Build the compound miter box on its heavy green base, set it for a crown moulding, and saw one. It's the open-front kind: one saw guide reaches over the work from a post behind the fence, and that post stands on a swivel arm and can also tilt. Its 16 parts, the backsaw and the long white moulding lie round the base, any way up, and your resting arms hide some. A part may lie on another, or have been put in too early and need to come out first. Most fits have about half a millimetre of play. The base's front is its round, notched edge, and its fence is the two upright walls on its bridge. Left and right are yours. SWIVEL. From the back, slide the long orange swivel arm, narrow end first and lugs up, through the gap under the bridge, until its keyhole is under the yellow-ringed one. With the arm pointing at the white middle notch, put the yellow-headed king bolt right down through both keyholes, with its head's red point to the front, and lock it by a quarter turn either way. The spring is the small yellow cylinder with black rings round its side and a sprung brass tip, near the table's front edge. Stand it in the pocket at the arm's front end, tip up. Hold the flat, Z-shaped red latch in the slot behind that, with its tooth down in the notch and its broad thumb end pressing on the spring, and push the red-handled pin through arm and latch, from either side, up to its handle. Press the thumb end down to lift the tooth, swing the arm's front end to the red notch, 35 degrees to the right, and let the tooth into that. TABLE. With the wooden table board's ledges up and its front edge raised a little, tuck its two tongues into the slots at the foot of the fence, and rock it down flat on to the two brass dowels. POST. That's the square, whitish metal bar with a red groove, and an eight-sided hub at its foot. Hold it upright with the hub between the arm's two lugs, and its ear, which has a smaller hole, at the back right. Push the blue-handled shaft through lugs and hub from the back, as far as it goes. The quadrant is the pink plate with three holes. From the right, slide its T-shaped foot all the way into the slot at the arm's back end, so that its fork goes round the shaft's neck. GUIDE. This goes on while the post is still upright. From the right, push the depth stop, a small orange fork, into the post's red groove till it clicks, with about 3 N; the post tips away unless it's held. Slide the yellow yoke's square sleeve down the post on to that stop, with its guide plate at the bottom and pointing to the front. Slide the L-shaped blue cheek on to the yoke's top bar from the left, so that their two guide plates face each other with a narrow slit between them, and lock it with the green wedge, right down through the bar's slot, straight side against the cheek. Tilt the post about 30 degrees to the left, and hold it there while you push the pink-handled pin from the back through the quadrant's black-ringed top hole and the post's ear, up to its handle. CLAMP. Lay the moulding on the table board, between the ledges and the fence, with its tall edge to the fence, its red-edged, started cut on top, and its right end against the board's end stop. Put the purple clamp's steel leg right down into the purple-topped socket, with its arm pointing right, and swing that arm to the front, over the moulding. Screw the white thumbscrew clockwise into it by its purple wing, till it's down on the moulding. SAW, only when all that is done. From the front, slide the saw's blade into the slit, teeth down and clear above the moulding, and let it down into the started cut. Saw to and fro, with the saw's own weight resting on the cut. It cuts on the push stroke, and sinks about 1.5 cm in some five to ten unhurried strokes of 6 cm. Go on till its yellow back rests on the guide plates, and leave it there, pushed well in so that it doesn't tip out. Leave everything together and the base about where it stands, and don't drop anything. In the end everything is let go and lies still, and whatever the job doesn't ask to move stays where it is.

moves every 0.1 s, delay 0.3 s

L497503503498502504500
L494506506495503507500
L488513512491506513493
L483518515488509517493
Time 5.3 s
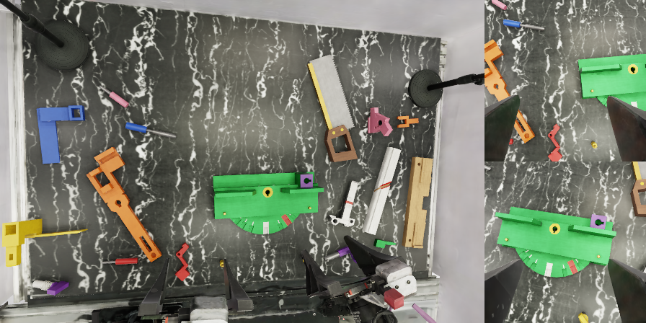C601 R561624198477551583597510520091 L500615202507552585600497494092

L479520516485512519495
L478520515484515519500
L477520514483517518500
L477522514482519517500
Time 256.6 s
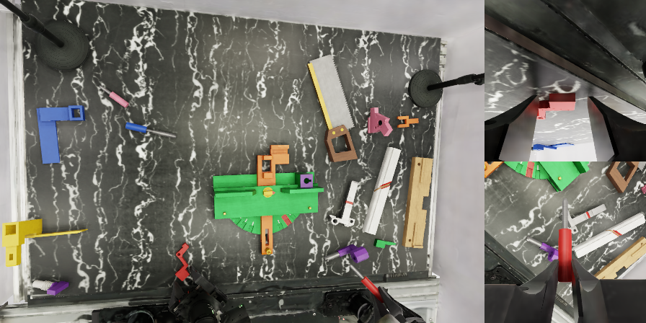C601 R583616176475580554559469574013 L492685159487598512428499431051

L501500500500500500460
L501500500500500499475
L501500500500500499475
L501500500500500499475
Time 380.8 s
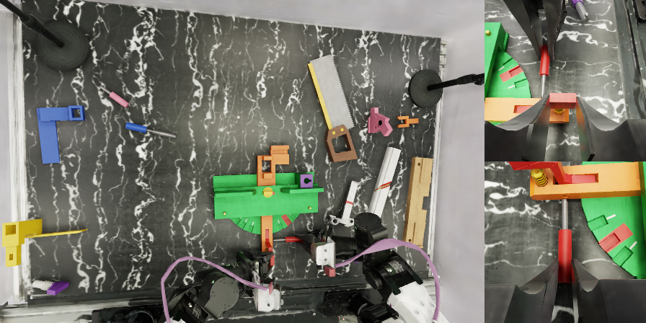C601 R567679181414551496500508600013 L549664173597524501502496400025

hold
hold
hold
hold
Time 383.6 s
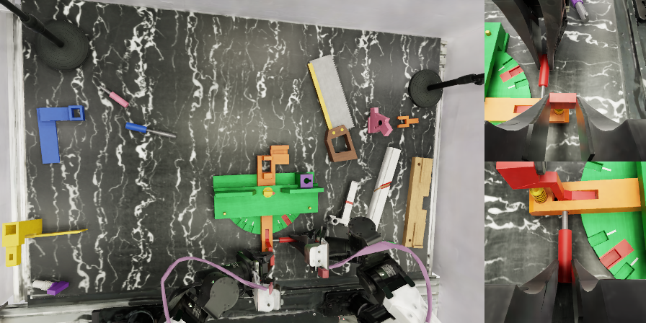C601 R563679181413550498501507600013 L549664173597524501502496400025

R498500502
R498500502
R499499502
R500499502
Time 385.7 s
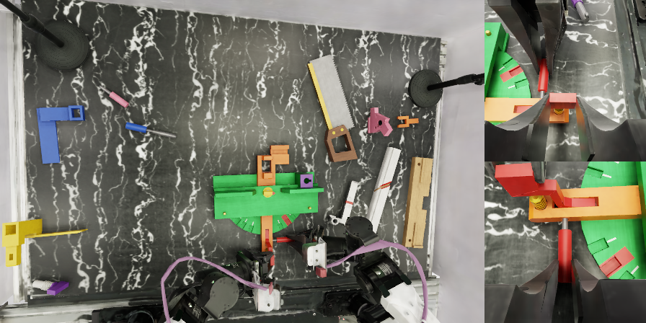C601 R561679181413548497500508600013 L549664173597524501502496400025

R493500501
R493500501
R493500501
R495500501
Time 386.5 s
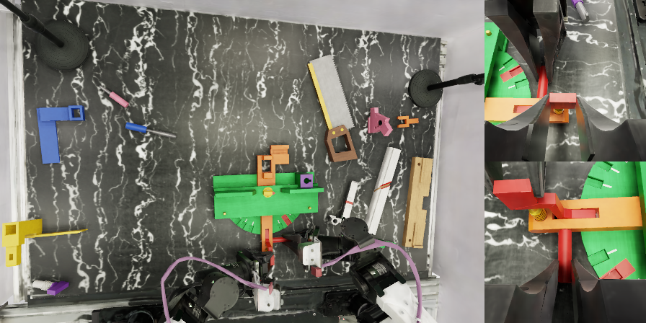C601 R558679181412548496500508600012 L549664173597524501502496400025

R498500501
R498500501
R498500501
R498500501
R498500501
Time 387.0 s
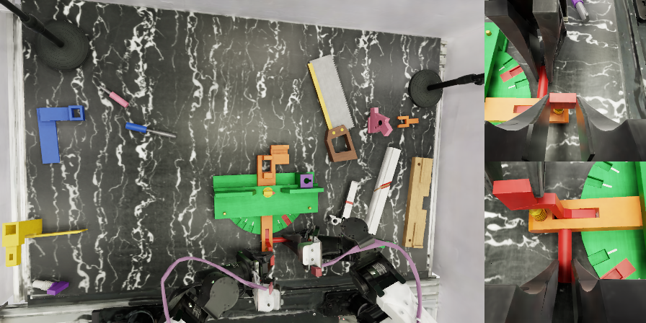C601 R558680181412547497501509600012 L549664173597524501502496400025

R498500501
R498500501
R498500501
R496499501
R495499501
R495499501
R495499501
R495499502503499501490
R495499502503499501490
R495499502503499501490
R495499502503499501490
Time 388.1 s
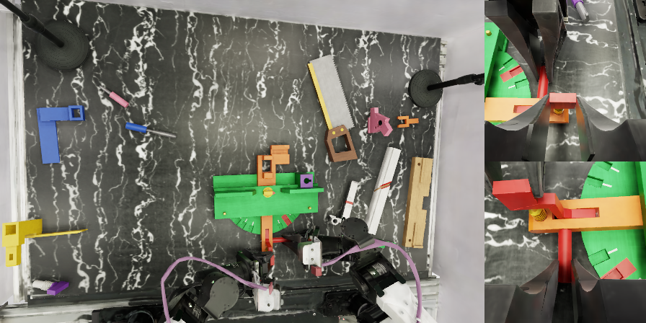C601 R558680181412548497501509600012 L549664173597524501502496400025

R495499502503499501490
R495499502503499501490
R495499502503499501490
R495499502503499501490
R495499502503499501490
R495499502503499501490
R495499502503499501490
R498500501501500501490
R500502500500500500490
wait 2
R500502500500500500520
R500502500500500500520
R500502500500500500518
R502503496
R503503494496500498500
R503503494496500498500
R503503494496500498500
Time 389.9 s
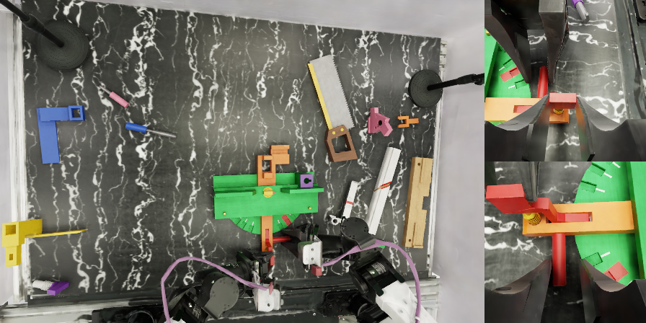C601 R557679183411546498501506600031 L549664173597524501502496400025

R507498495497500498500
R511492496497500499500
R517483499
R521475500
R515476502
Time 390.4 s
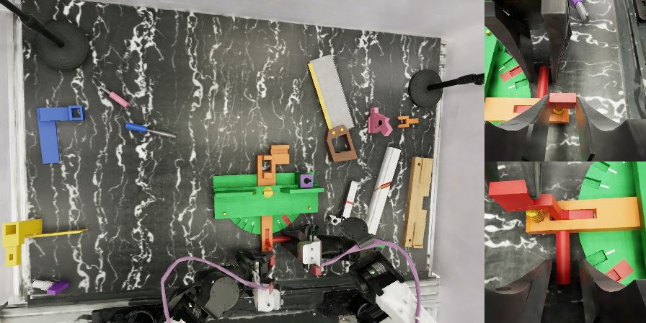C601 R558680181412548496501509600031 L549664173597524501502496400025

R507481499502497502500
R501489495500496502500
R500492496500497502500
R499491499501498503500
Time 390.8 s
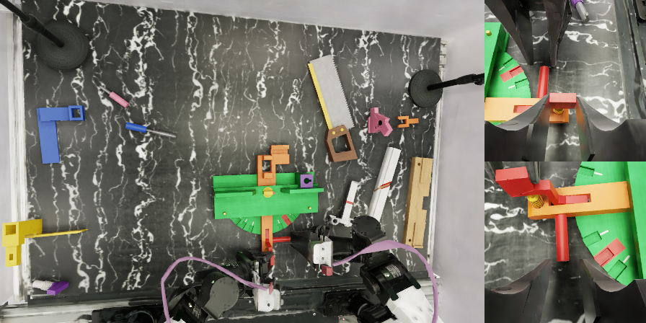C601 R564675182413549498504510599031 L549664173597524501502496400025

R498490501502498504500
R497490503503498504500
R498492503503499503500
R499495503
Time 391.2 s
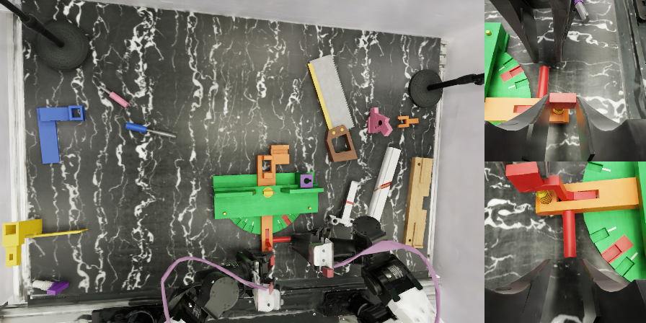C601 R564676180413550496502512599031 L549664173597524501502496400025

hold
hold
hold
hold
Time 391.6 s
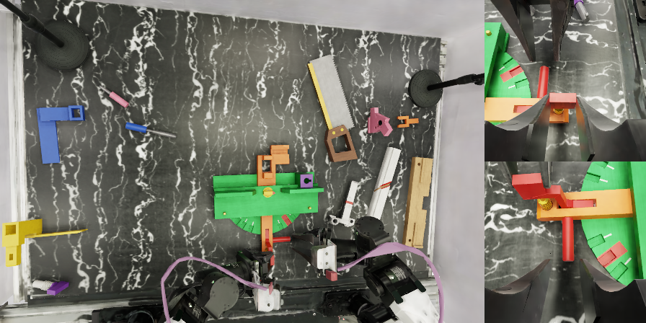C601 R563673181412547496501509600031 L549664173597524501502496400025

hold
L500500500500500500519
L500500500500500500519
L500500500500500500518
L500498501
L500498501
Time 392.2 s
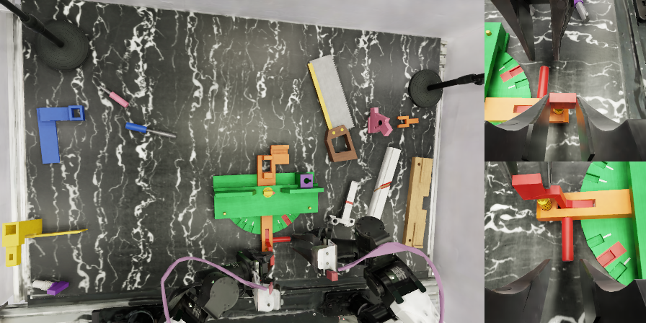C601 R563673181412547496501509600031 L549665173597525501502494400041

L500498501
L501498501
L496491501
L491483500
L487476500
L486469500503501498500
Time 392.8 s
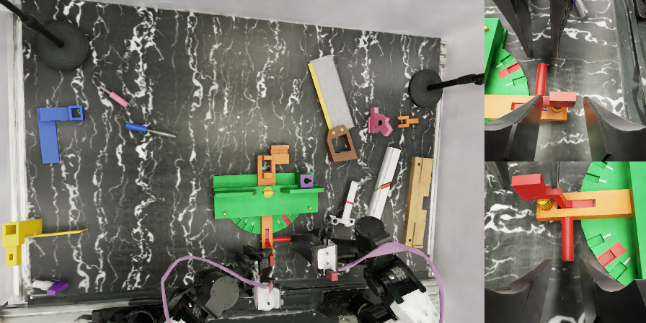C601 R563673181412547496501509600031 L549665173597525501503494400043

L493469502505502496500
L500475501506504495500
L505480502506504495500
L507480503507504494500
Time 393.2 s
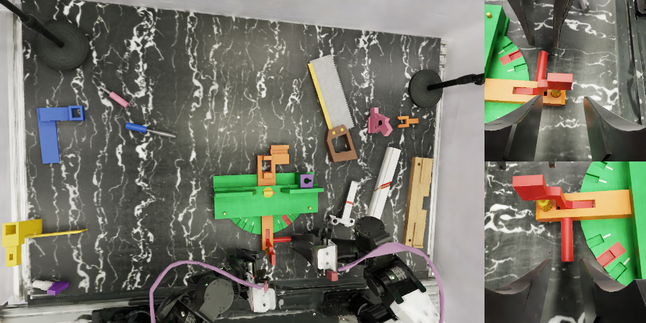C601 R563673181412547496501509600031 L543662173595530503507490401043

L508477505508504493500
L509476506509504492500
L509476506508504492500
L508477507508503493500
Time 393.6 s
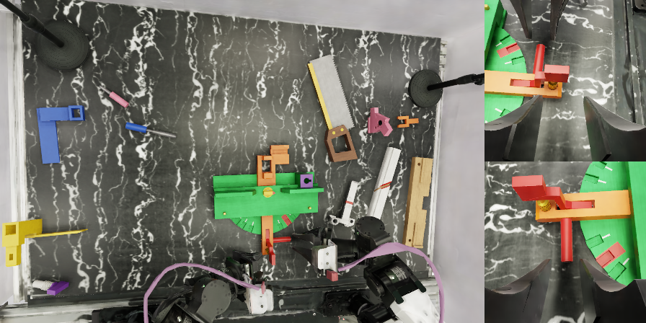C601 R563673182412547496501509600031 L542663172595532502506488401043

L507480507507501494500
L504487504505500496500
L501495502
L500500500
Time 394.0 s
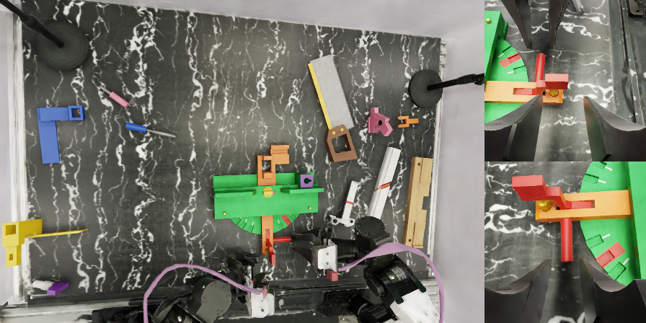C601 R563673182412547496501509600031 L544658173596527501502493400043

L499503499
L499504499
L499504499
L499504499
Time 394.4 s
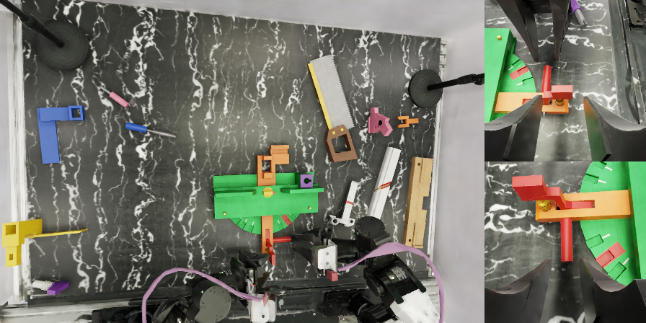C601 R563673182412547496501509600031 L545656173597524501502496400043

L499504499
L499503499
L499503499
L499503500
L499503500
R502495500496502497500 L493492508499496501500
R503489501492503495500 L488482517499492501500
R503486502488505492505 L481474527499486502500
R500482504487506491505 L479469536500482501500
R500486502486507490500 L479475534499482502500
R500490497483508489500 L475483533496480503500
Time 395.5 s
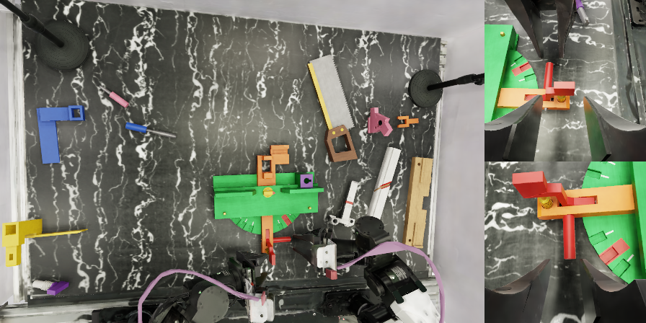C601 R564672181413550496503514599032 L542653177597524507508497400043

R499492495482508488500 L472486532495479504500
R497492495484507489500 L474486530496480503500
R496490495484508488500 L472483530497479502500
R496490494484509487500 L470483530497478501500
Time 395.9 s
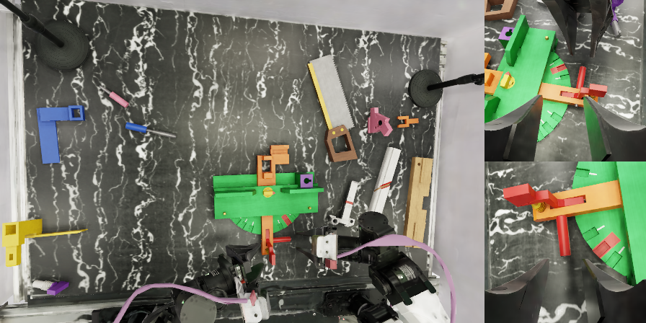C601 R565669183418556496513526596035 L536645187594525525526498403043

R497490495485508488500 L471485527497480501500
R497490495486509487500 L468482527498479501500
R497490495485510486500 L467481527498479501500
R496491495487509488500 L469483523498480500500
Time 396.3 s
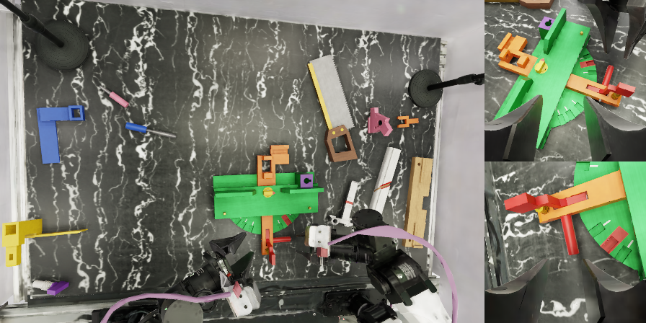C601 R563667182423564493523537590035 L528641197586527543545498411043

R496490495487510487500 L466482523498479500500
R496490495487511486500 L463483521498478500500
R496490495488510487500 L467484519499480500500
R495489495489510486500 L463481518500479499500
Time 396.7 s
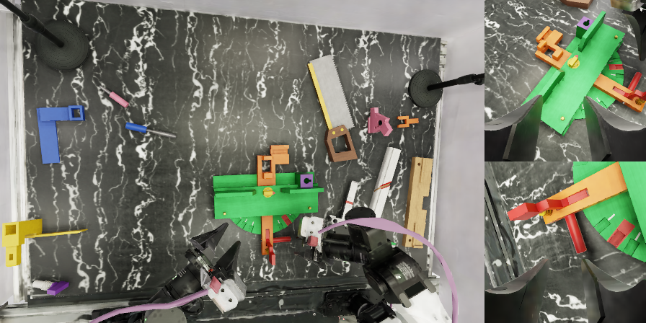C601 R562665182430571491535545582035 L519636204577527558560498420043

R496489494489512485500 L461481517499478499500
R496489494490510487500 L464483515499480499500
R495489495490511486500 L461480514500479499500
R496489495490513485500 L460481512500478499500
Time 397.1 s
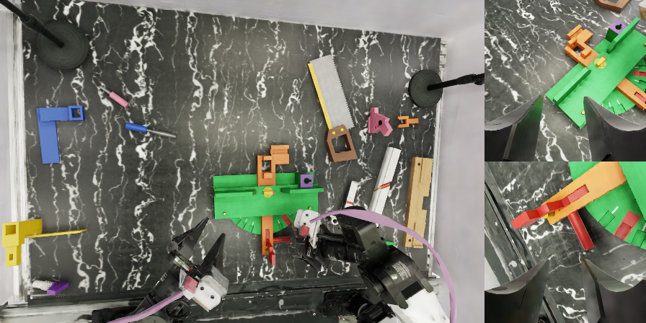C601 R561664181438577489548549573035 L509632210565528571574498433043

R496490495492511486500 L463483509500480498500
R495489494492512485500 L460481508501478498500
R495489494493513484500 L458480506501478498500
R496490495493512486500 L462482506500480498500
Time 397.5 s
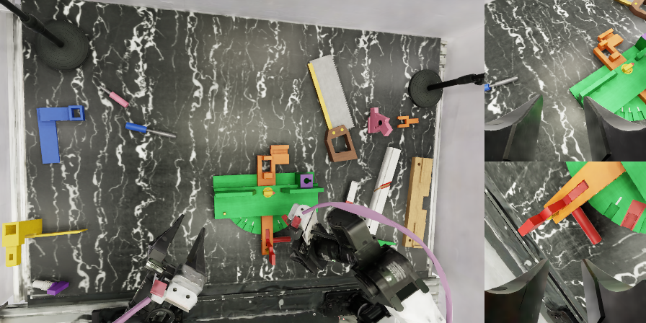C601 R559662181446583488561548563035 L497628214549527583586499449043

R496490494494514485500 L459480504501478498500
R496490494494515484500 L457480501501477498500
R496490495496513485500 L462484500501480498500
R494489495496514484500 L462482498501480498500
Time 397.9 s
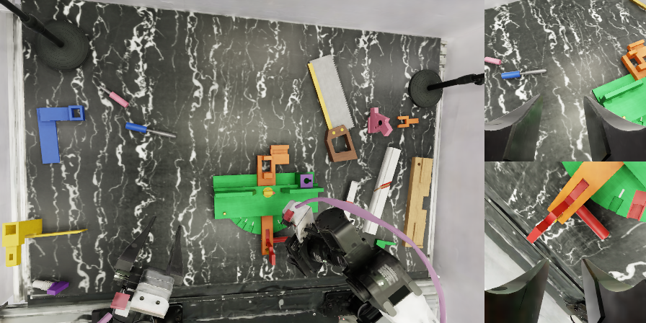C601 R557660180455588488573544552035 L486623216533526591594498466043

R495490494497516483500 L466483498501482498500
R496490495497513485500 L473487498501485498500
R495491494498515484500 L476487497501487498500
R495490495499517483500 L478488497501488498500
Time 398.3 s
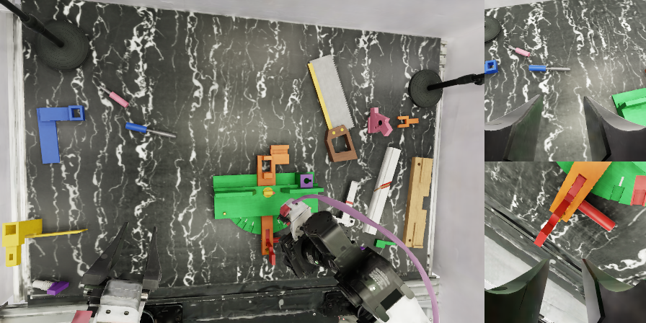C601 R554659179465593489584536540035 L475620216516525595599498484043

R497491495500514486500 L483489498501491499500
R495492495501515485500 L488490500502493499500
R496492495502516484500 L493492500502496499500
R497493497502514486500 L495493501502497499500
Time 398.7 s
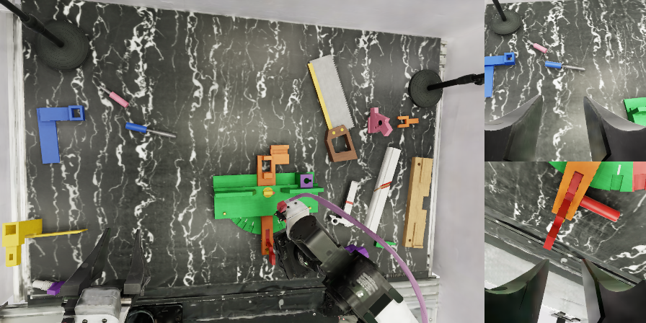C601 R551657178476597491593526528035 L469618215506525597600497494043

R496494496503514486500 L496493501501497499500
R499495496503514486500 L496494501501497499500
R498494497504512487500 L497494501
R498497497504510489500 L498495501
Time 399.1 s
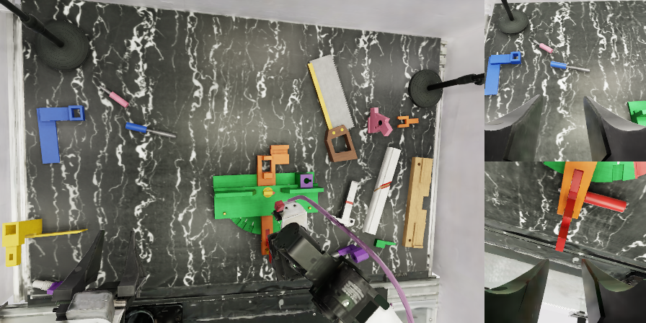C601 R548657177485599493598516515035 L468617215505525597600497496043

R500499497504509490500 L499497501
R501500498504508492500
R502498499503505493500
R502496500503503495500 L500502501
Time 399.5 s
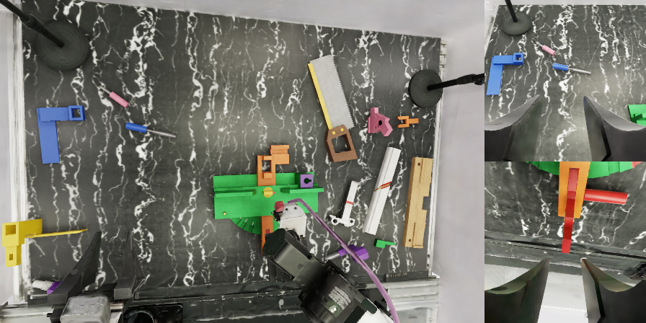C601 R546658176494600496600507505035 L467615215503524597600496498043

R503495500502501496500
R502494499502500497500
R502494499502499497500
R502494499502499497500
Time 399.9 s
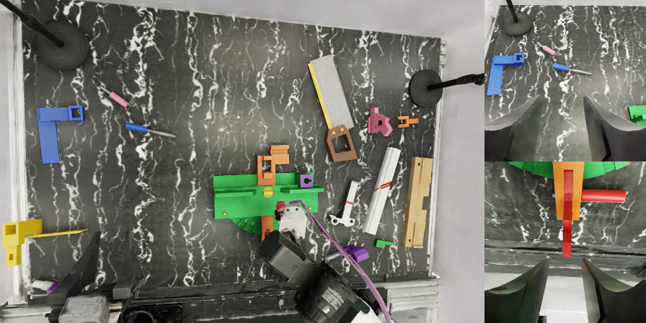C601 R546659176497600498600503500035 L467616216502524597600496498043

R502494499501499497500
R502496499
R503498499
R502500499
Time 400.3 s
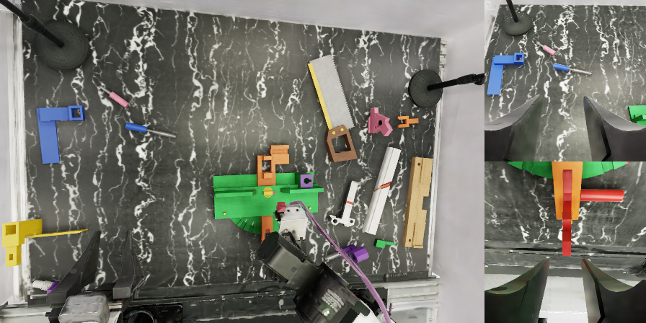C601 R546658176498600499600502501035 L467616216502524597600496498043

R501501499
hold
hold
hold
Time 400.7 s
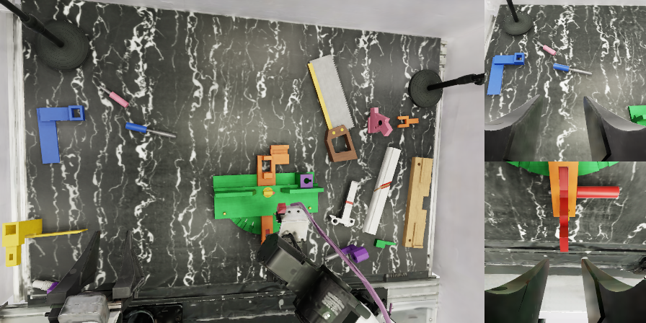C601 R546657176500600499600500501035 L467616216502524597600496499043

R499509500
R499515499
R499517499
R499520499
R498519500
R498518501
R498515500
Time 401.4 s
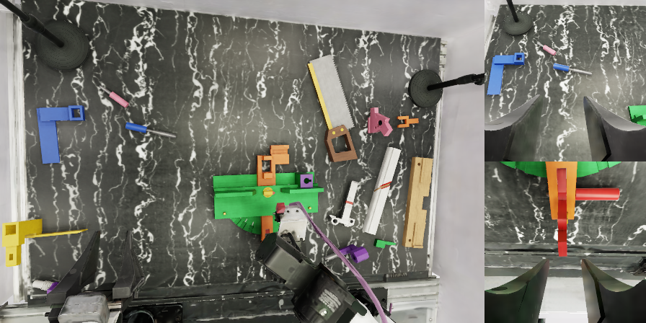C601 R547660176501600498600499501035 L467616216502524597600496499043

R498513500
R498513500
R499515500
R500516500
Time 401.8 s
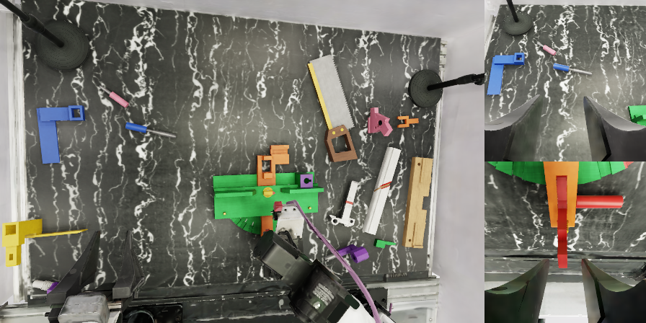C601 R546663176500600498600500501035 L467616216502524597600496499043

R500514500
R499510500
R499507500
R500506500
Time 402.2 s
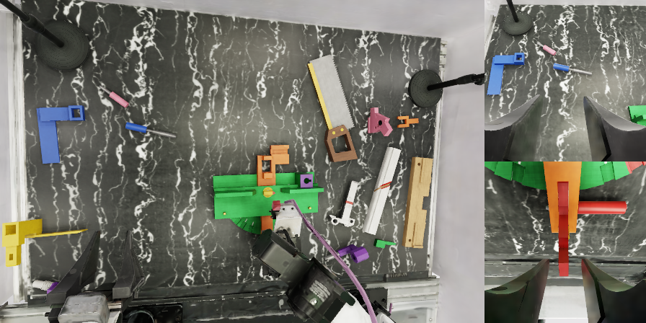C601 R546666176500600498600500501035 L467616216502524597600496499043

R500506499
R500506499
R500505499
R500503500
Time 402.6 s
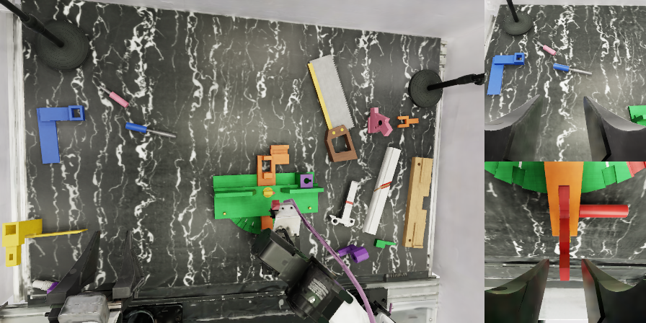C601 R546667176500600499600500501035 L467616216502524597600496499043

hold
hold
hold
hold
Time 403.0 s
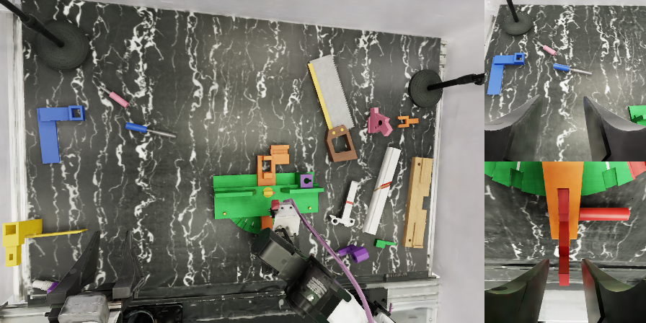C601 R546668176500600499600500501035 L467616216502524597600496499043

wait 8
R500499499500500500465
R500499499500500500465
R500499499500500500477
R500499499500500500493
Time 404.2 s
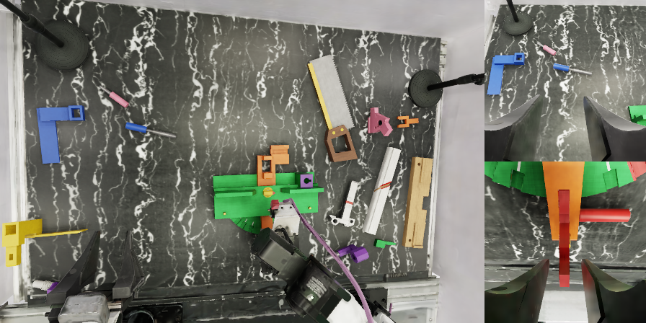C601 R546668176500600499600500501024 L467616216502524597600496499043

R501499499500500500493
R500499499500500500493
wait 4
R500501500502500500492
R500503501505500500492
R500503500507500500492
R500504500508500501492
R500503500508500501492
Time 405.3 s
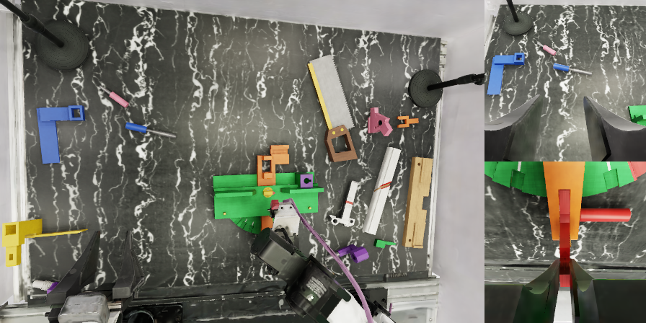C601 R546668176500600500600500501009 L467616216502524597600496499043

R500503500509501501492
R500503501509501500492
R499503501509501500492
R499503501509500500492
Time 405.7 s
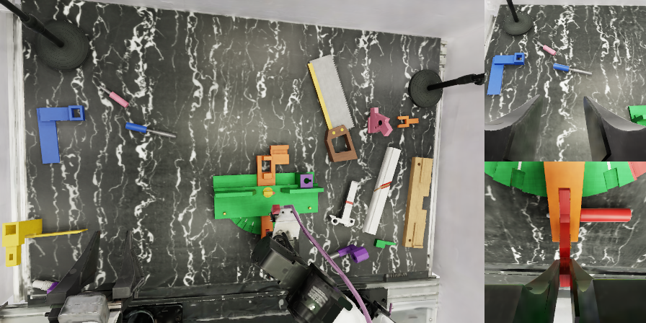C601 R546669175499600507600501501009 L467616216502524597600496499043

R499503501509501500492
R500503501509501500492
R499503501509501500492
R499503501509501501492
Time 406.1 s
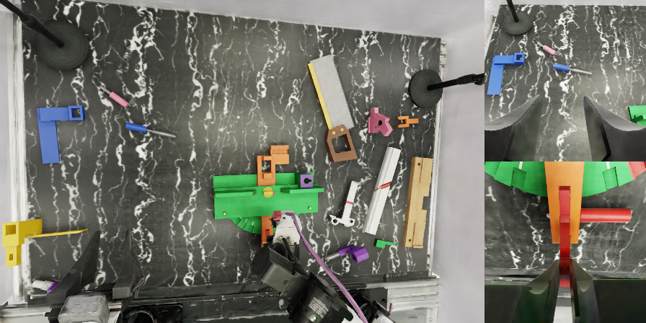C601 R546670174499599514600501501009 L467616216502524597600496499043

R499503501509500501492
R499503501509500501492
R499503501509500501492
R499502502507501500492
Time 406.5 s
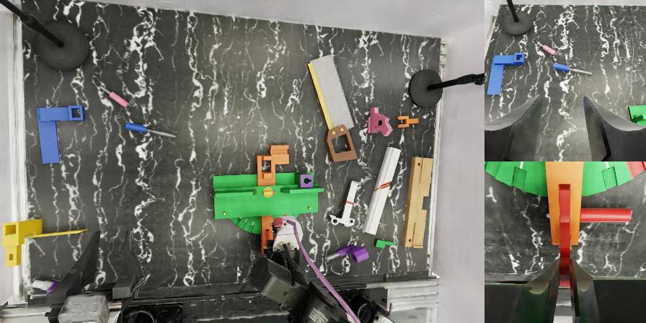C601 R546670173499598522600501501009 L467616216502524597600496499043

R499502502505501500492
R499501503
R499501503
R499501503
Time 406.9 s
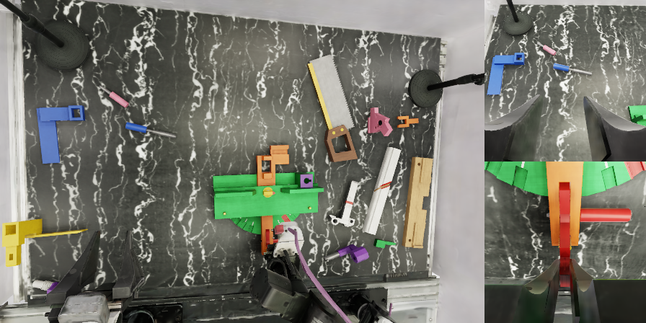C601 R546671173499596528600500501009 L467616216502524597600496499043

R500501503
R500501502
R501501502
R501501502
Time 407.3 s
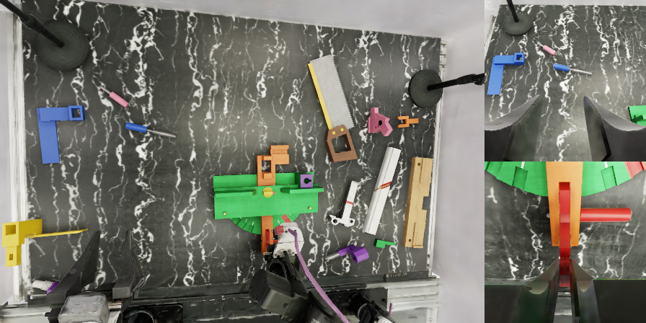C601 R546671173499596529600500501009 L467616216502524597600496499043

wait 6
R505501502500497500492
R510501502499493501492
R516501502499489500492
R520500503499486500492
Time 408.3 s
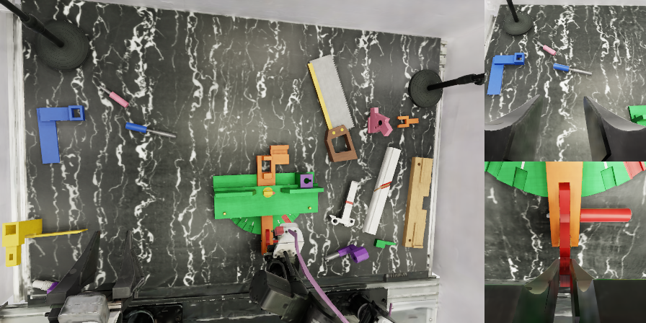C601 R546671173499596529600500501009 L467616216502524597600496499043

R521500503498484499492
R522500504498483499492
R522500505498482499492
R522500506498482499492
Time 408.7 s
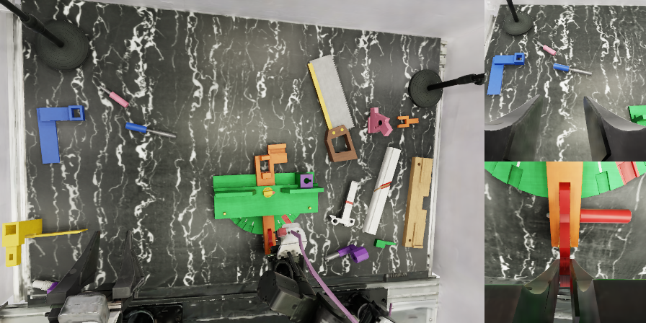C601 R550671173495595531599502511009 L467616216502524597600496499043

R522500506498482499492
R521500507498482499492
R521500507498482499492
R521501508498482499492
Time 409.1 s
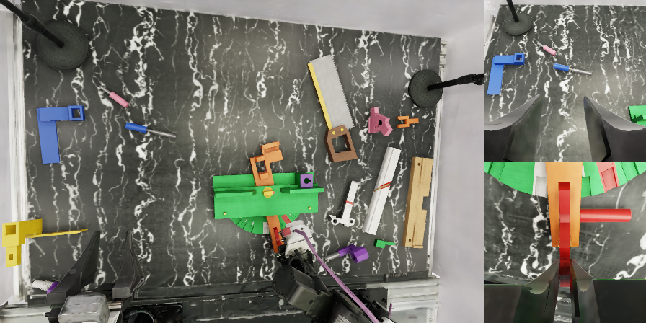C601 R557671174491595529597502525009 L467616216502524597600496499043

R518500508496484498492
R515499508494486497492
R511498507491488495492
R509497507489490493492
